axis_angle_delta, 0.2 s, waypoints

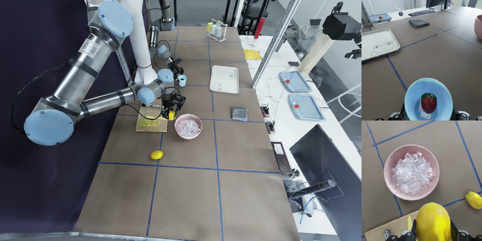R 270 -542 230, 0 0 -100, -35 -94 1, 58. L 320 -16 71, 57 -42 -71, -59 -81 0, 73. Camera 382 -1137 1019, -4 57 -82, 100 6 -1

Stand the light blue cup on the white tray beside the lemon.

right position: 1.5 1.0 1.6; rotation: 0.04 -0.02 1.00 0.8; gripper: 1.8
left position: 0.0 0.1 2.4; rotation: 0.56 -0.83 -0.07 0.2; gripper: 7.2
